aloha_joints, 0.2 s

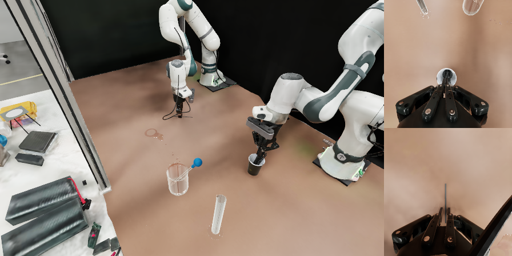R joints -26 39 53 -131 -55 143 -73, 426 -255 13, 0 1 -100, 62 79 0, 16. L joints 8 -20 -49 -161 -14 155 -27, 348 318 134, 19 3 -98, 1 -100 -2, 2. Camera 924 659 789, -41 -64 -65, -84 54 0
[0.147, -0.343, -0.847, -2.811, -0.248, 2.698, -0.464, 0.02, -0.448, 0.677, 0.929, -2.289, -0.964, 2.489, -1.279, 0.19]

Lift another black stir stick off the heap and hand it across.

[0.154, -0.336, -0.852, -2.812, -0.242, 2.707, -0.468, 0.17, -0.443, 0.679, 0.926, -2.287, -0.967, 2.489, -1.275, 0.19]
